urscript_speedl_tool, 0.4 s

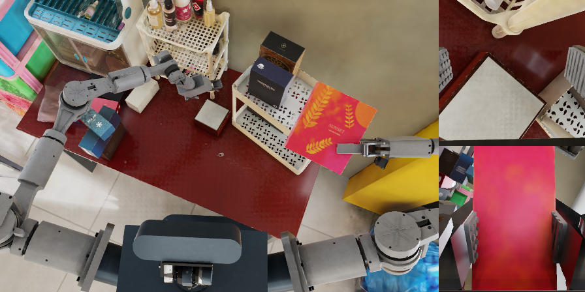R 311 848 294, -99 11 2, -11 -89 -45, 37. L -43 1210 643, 26 91 32, 92 -34 21, 80. Camera 1334, 0 94 33, 100 0 0

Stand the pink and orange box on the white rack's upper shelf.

speedl(in_tool([-0.015, -0.030, 0.002, 0.13, -0.04, -0.13]), a=5) # right
rq_move(255) # right
speedl(in_tool([0.000, 0.000, 0.000, 0.00, 0.00, 0.00]), a=5) # left
rq_move(0) # left
